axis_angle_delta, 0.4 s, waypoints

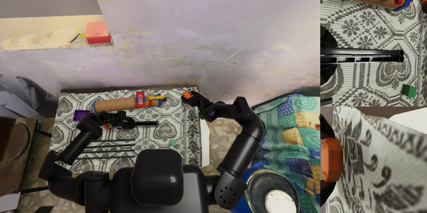R 580 -221 17, 66 33 -67, -44 90 1, 69. L 372 164 43, -2 -64 -76, -100 3 0, 30. Camera 72 -13 1153, 35 -1 -94, -4 -100 -1

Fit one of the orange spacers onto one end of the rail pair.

right position: -1.5 1.4 3.4; rotation: 0.39 0.63 -0.68 11.0; gripper: 5.2
left position: 0.0 0.0 0.0; gripper: 1.0
